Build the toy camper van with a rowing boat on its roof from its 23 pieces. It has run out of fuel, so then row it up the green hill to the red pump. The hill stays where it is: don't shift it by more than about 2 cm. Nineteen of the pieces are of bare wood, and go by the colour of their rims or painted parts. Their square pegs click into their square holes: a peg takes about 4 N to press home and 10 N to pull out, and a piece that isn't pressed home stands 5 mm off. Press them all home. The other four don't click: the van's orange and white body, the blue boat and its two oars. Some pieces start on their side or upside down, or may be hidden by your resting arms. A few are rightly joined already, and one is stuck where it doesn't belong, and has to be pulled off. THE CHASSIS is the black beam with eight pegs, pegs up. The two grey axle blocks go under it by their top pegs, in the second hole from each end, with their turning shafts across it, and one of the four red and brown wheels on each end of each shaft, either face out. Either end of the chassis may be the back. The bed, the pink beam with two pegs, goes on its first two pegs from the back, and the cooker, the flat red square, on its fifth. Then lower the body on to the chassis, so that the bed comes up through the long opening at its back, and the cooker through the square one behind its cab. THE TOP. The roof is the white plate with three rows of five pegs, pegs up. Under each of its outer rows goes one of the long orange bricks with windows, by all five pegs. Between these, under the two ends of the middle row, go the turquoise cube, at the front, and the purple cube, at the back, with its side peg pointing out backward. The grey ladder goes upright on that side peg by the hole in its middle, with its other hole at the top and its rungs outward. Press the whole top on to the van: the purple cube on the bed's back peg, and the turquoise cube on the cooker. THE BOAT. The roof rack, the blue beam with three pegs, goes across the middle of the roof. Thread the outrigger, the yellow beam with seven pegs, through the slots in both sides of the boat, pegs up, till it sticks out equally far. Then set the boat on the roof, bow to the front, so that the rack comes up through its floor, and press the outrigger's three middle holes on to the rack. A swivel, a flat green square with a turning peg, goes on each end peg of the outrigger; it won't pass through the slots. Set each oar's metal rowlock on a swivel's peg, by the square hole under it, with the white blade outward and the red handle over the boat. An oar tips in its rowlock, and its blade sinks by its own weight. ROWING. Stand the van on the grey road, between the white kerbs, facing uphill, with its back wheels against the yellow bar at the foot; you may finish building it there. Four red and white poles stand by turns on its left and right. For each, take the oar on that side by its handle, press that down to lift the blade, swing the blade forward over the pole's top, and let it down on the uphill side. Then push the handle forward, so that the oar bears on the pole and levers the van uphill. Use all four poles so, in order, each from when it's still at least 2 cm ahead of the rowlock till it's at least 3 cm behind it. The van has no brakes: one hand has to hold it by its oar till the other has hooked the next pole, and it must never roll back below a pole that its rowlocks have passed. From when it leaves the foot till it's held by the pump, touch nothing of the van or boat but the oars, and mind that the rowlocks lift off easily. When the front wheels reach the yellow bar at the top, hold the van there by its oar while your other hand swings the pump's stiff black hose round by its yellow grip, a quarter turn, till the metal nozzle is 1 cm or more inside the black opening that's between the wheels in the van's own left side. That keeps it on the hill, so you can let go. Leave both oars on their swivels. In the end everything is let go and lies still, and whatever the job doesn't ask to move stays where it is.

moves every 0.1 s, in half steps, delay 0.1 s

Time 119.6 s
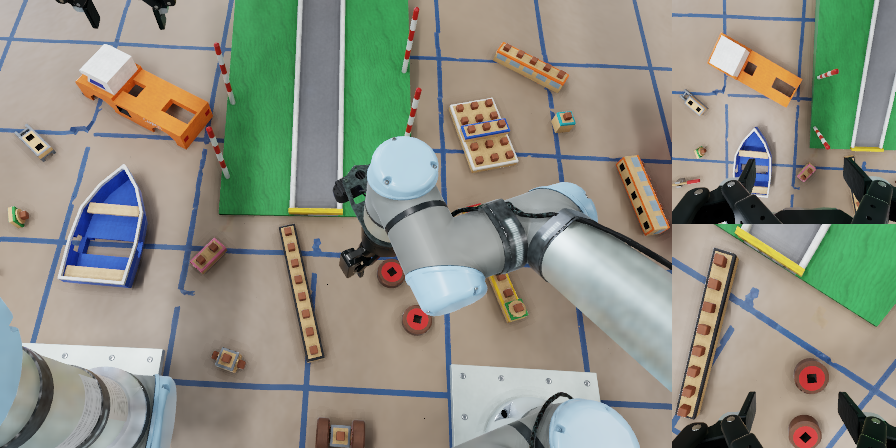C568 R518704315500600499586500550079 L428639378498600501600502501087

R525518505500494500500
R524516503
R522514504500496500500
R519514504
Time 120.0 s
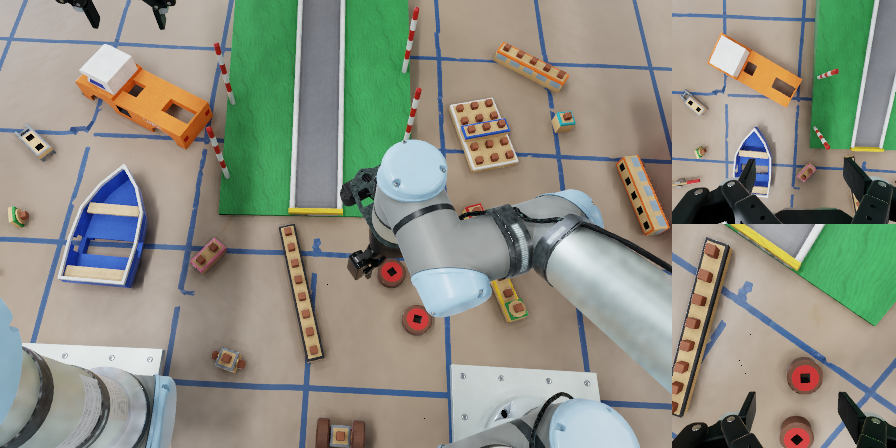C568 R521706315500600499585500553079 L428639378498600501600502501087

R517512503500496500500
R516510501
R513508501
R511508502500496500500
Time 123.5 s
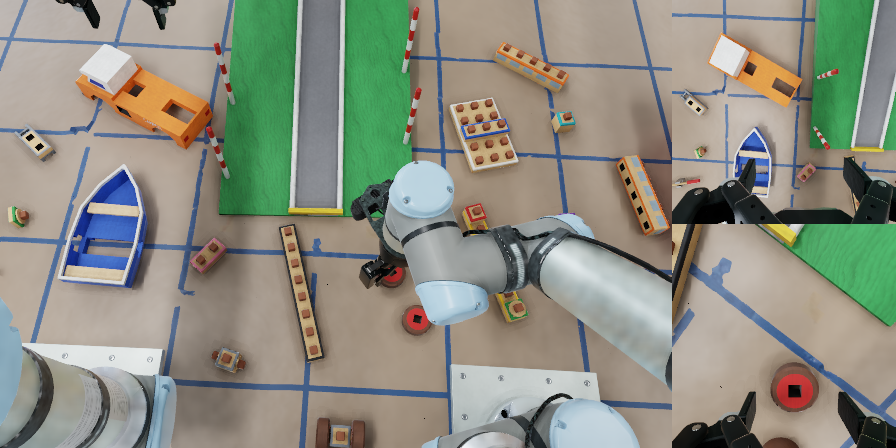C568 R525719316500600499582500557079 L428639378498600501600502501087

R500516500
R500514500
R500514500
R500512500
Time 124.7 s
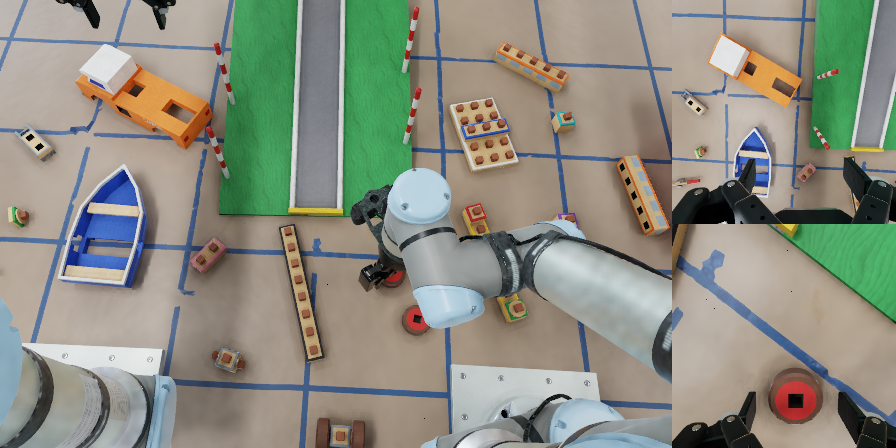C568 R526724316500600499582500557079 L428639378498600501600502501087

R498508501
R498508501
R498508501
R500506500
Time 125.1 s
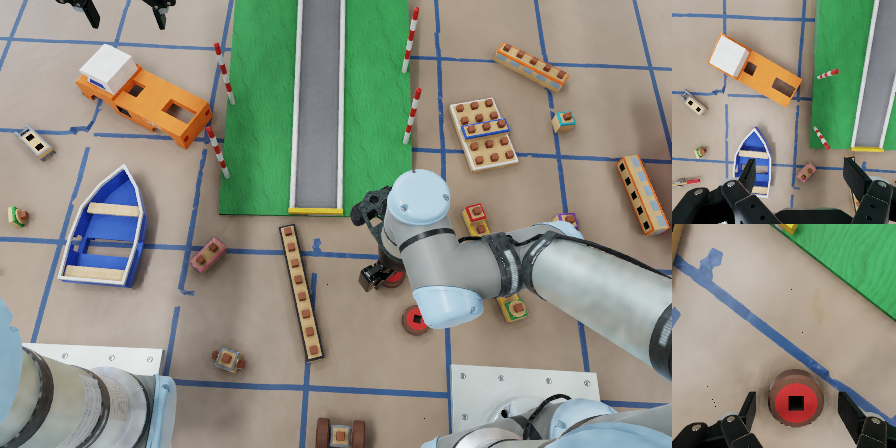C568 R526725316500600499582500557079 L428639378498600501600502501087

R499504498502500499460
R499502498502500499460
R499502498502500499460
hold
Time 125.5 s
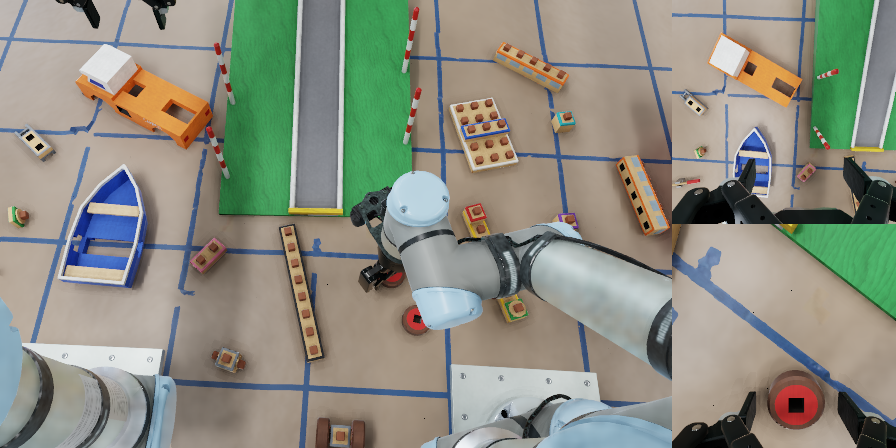C568 R526725316500600500582500557072 L428639378498600501600502501087

R500500500500500500460
R500500500500500500460
R499496498500500500460
R499496498500500500460
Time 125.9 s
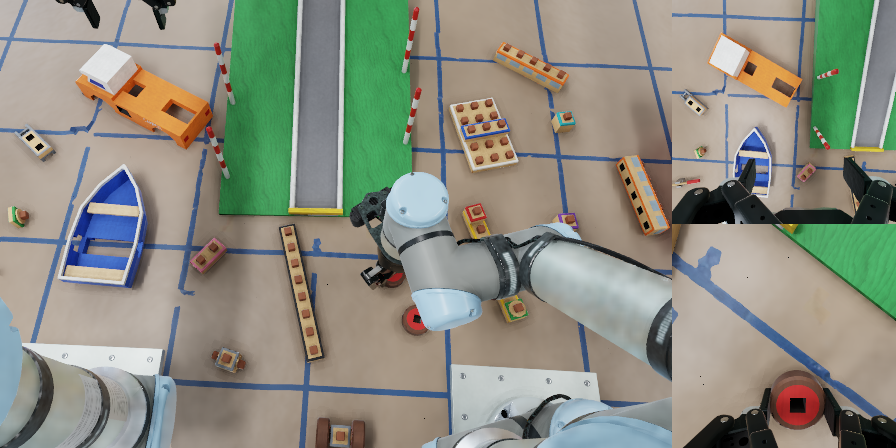C568 R526725316500600500582500557052 L428639378498600501600502501087

hold
hold
hold
hold
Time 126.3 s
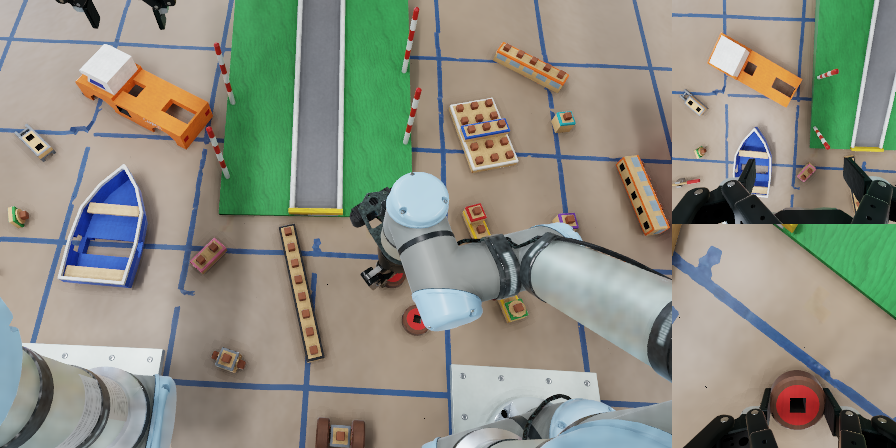C568 R525725316501600500582500557052 L428639378498600501600502501087

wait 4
R501488502 L505496494
R501478502 L509492489
R501466502 L515488483
R504460502 L520492476
R508456502 L522498472500498500500
R512454504 L524506468
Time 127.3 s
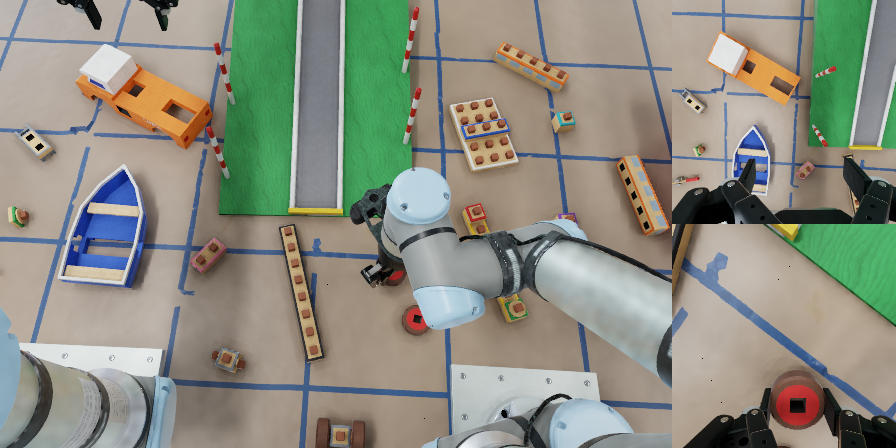C568 R525721316500600500582500557052 L429638376498600501600502501087

R513452505 L526512467
R515452504 L526514467500496500500
R515452504 L528516466
R516454506 L528518466500496500472
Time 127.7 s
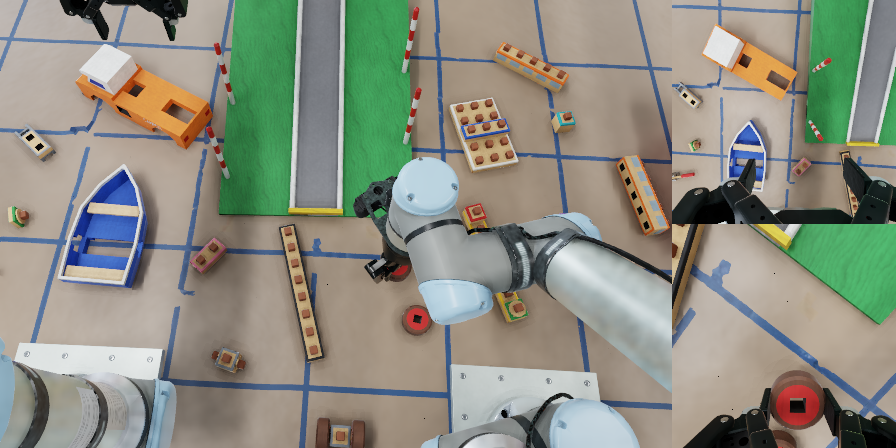C568 R527716317500600500582500557052 L432639373498600501600502502087

R519454506 L528520466500496500472
R520456508 L528522466500498500472
R522456507 L528524466
R522456507 L528524466502498499480
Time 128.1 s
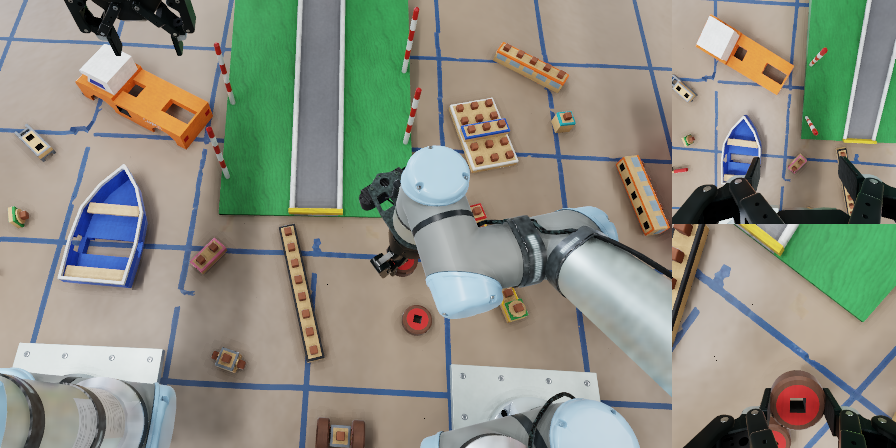C568 R529710317500600500582500557052 L435641369498600500600502503071

R522456507 L528526466
R522456507 L528526466502496499500
R520458508 L527524469
R522458507 L525524470
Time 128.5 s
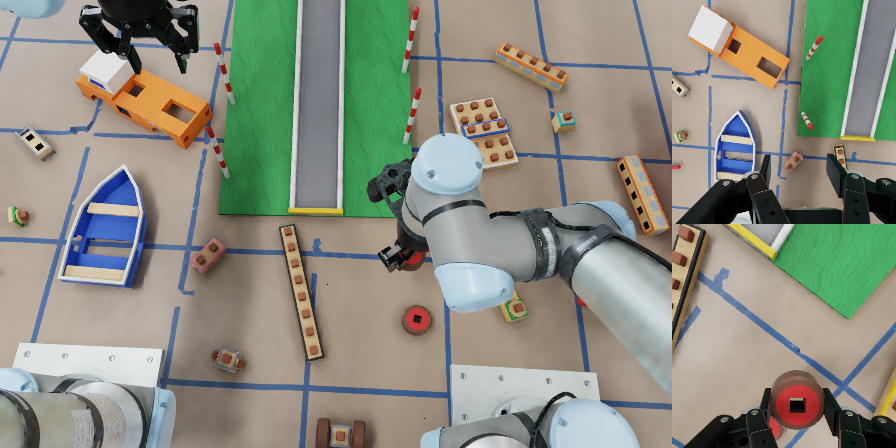C568 R531705318500600500582500557052 L438645365498600501600502504059

R523460508 L525524470
R523460508 L524526468500498500500
R526460509 L526528467
R526458509 L526528467500496500500
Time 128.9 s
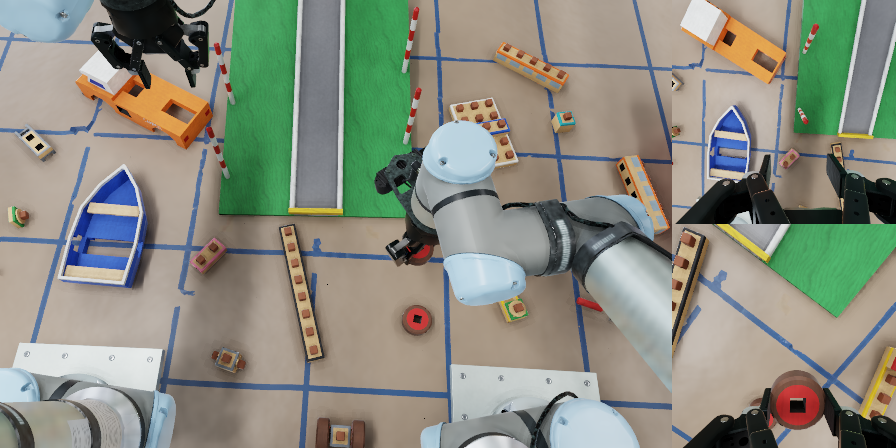C568 R534700319500600500582500557052 L441648361498600501600502505059

R526458509 L526528467
R526458509 L526528467
R523460508 L527528469
R525460507 L527528469500496500500
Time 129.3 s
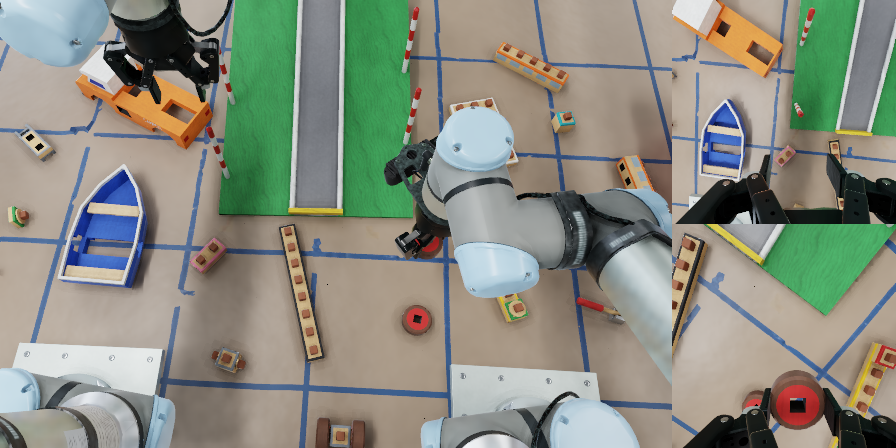C568 R537695320500600500582500557052 L444651357498600501600502507059

R526460509 L527528469
R526460509 L526528467
R527460511 L524528468
R527460511 L524530468499498498500
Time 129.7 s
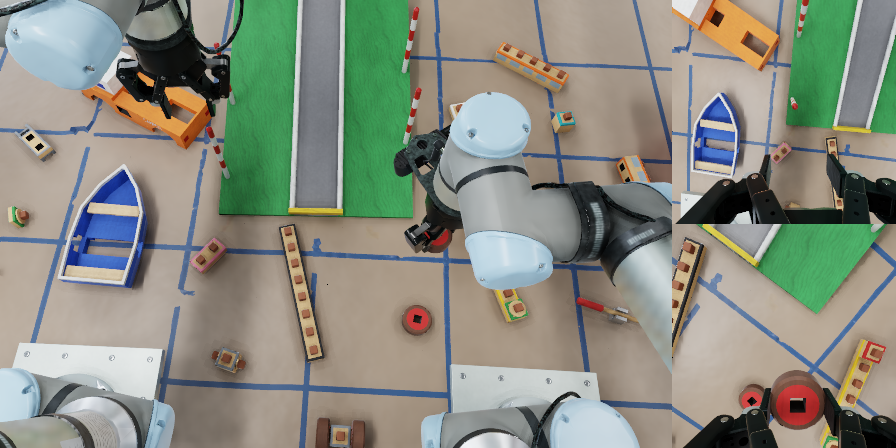C568 R539690321500600500582500557052 L447654354498600500600502508059

R528460509 L524530468
R528460509 L526530467499496498500
R527462508 L525530470
R527464508 L525530470
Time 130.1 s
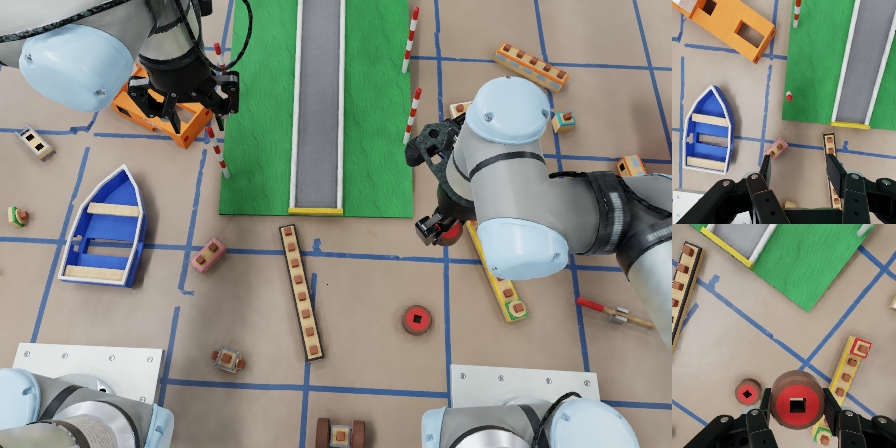C568 R543685322500600500582500557052 L450658350498600500600502509059

R526466509 L525530470
R527466511 L525530470502496499500
R527466511 L525530470
R528466509 L524530468
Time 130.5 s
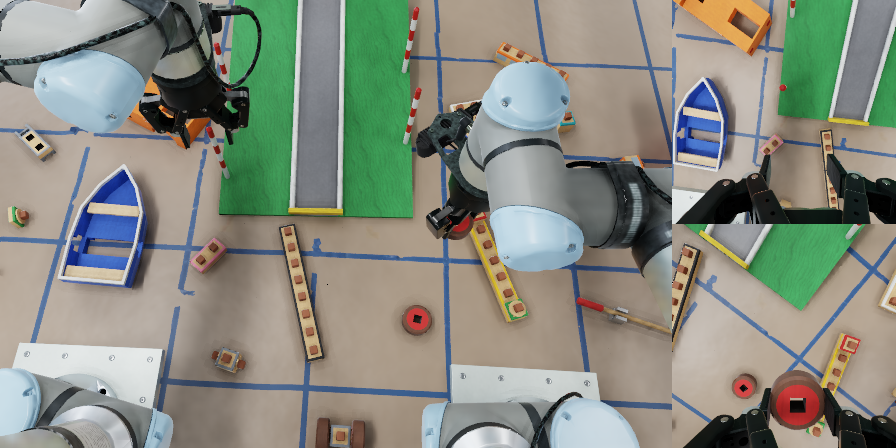C568 R546681323500600500582500557052 L453662346499600500599501510059

R528466509 L526530467
R528468509 L526530467500496500500
R526468509 L525530470
R526472509 L525530470
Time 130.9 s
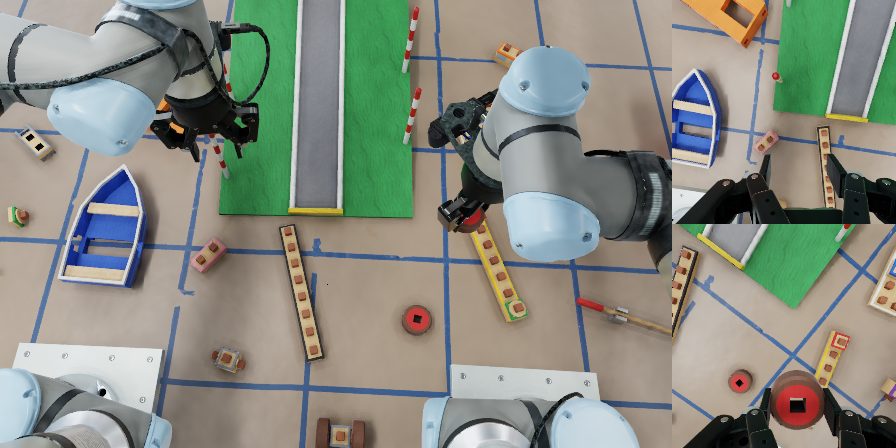C568 R549677324500600500582500557052 L456665343499600500599501511059

R523476508 L525530470
R522480507 L525532470
R522484507 L524532468500498500500
R520486508 L523532470
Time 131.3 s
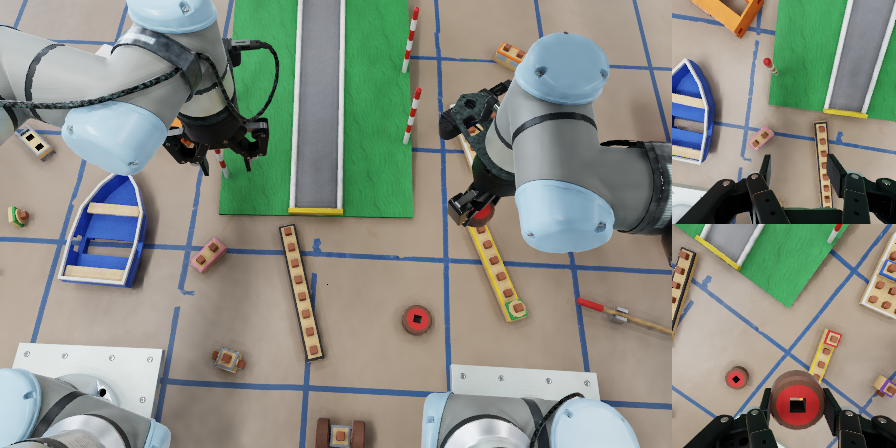C568 R552674325500600500582500557052 L459669339499600500599501512059

R520486508 L523532470502496499500
R520486508 L523532470
R519486506 L524532471
R516492506 L524532471500496500500
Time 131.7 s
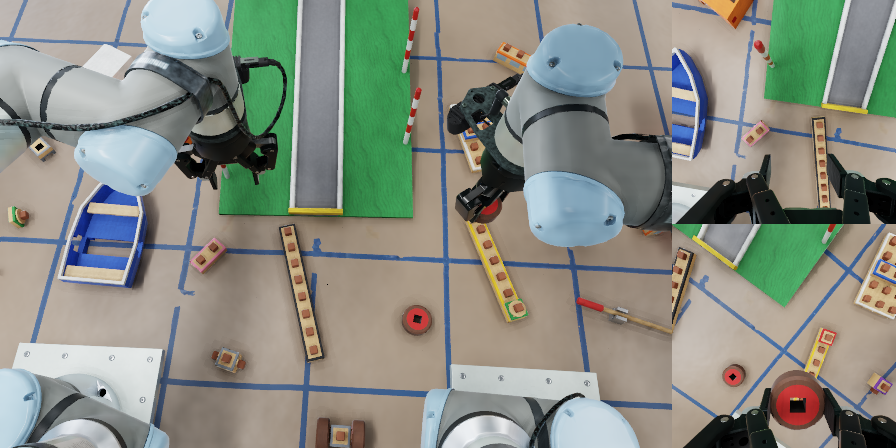C568 R554672326500600500582500557052 L462673336499600500599501514059

R513498505 L524532471
R509502503 L525532470
R509506503 L525534470500496500500
R508508502 L525534470
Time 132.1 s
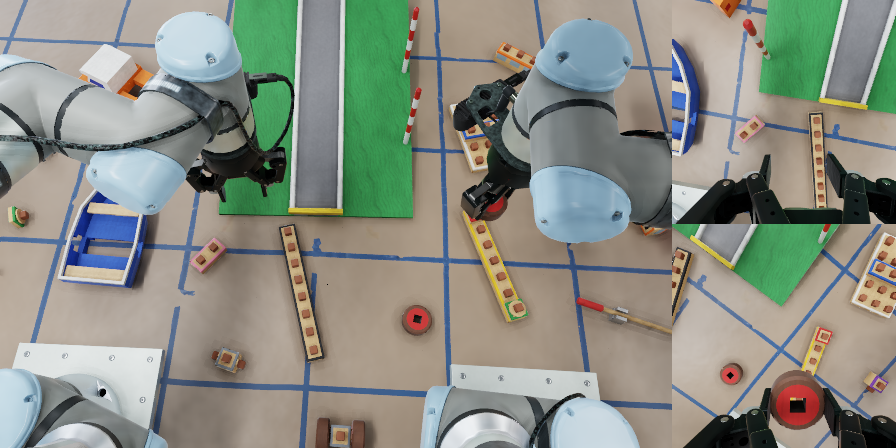C568 R556671327501600500582500557052 L465677332499600500599501515059

R507510503 L524534471
R507512500 L523534470
R506514501 L524534471499498498500
R506512501 L524534471
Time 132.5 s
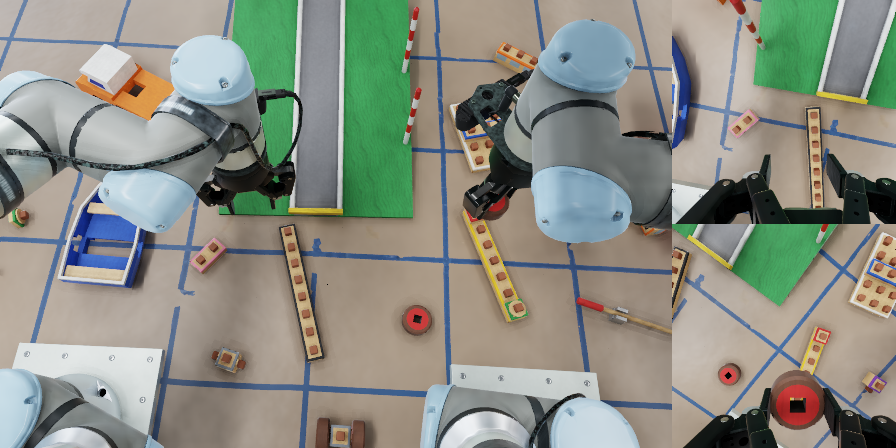C568 R556672327501600500582499557052 L468681329499600500599501516059

R503510501 L524536471499496498500
R503508501 L524536471
R502506499 L524536471
R502504499 L523536470
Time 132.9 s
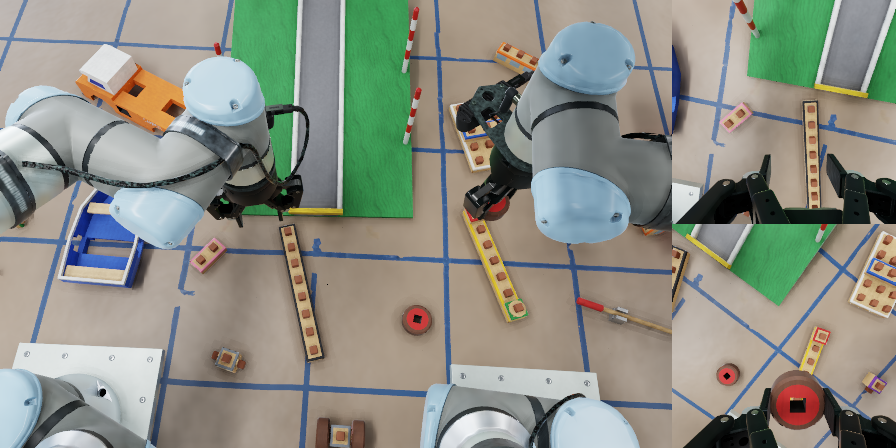C568 R557672327501600500582499557052 L470685325500600500598500517059

R502504499 L521536471500498500500
R502504499 L521536471
R502504499 L522536472500496500500
R502504499 L522536472
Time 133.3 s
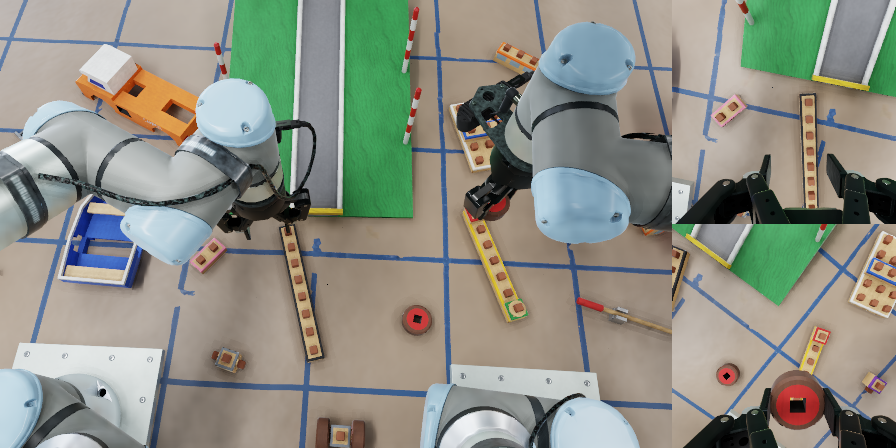C568 R557672327501600500582499557052 L473689322500600500598500518059

R500504500 L522536472
L522536472
L522538472
L522538472500498500500
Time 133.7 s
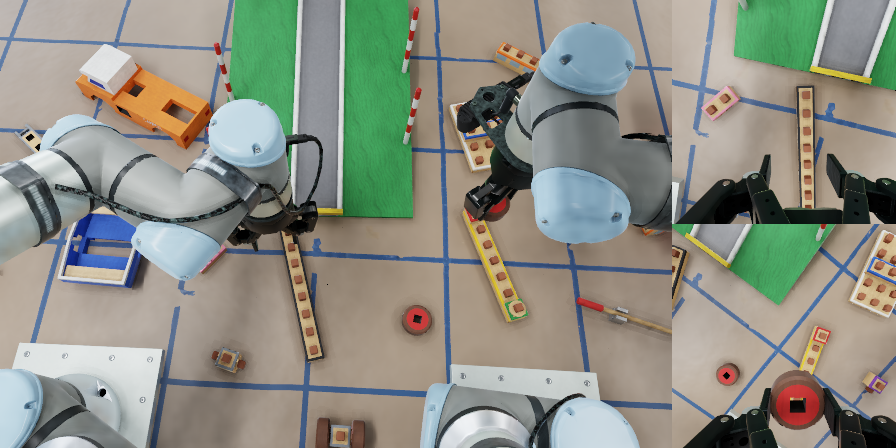C568 R557673327500600500582500557052 L476693319500600500598500520059

L522538472
L522538472500496500500
L521536474
L519536475
